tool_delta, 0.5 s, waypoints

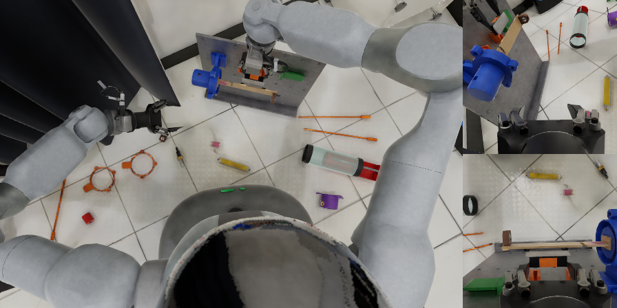R 74 893 420, 0 100 2, -97 0 23, 60. L -173 975 312, 74 62 28, 2 39 -92, 71. Camera 1268, 0 98 18, 100 0 0

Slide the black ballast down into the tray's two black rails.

R505498513501500500460 L500500500500500500499
